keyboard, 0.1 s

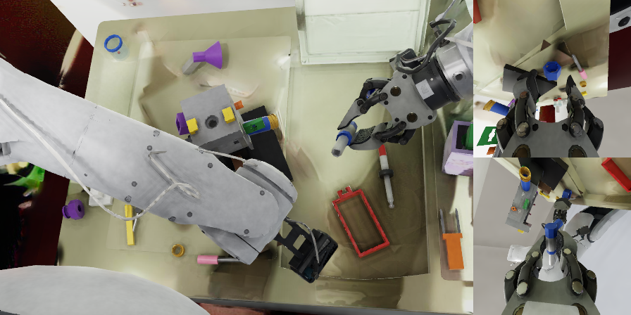R -1 671 270, -86 46 -23, 46 48 -75, 20. L -162 792 172, -18 97 14, -61 0 -80, 51. Camera 847, -21 92 34, 97 23 0

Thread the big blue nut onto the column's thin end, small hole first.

R> x20 L> a1 f1
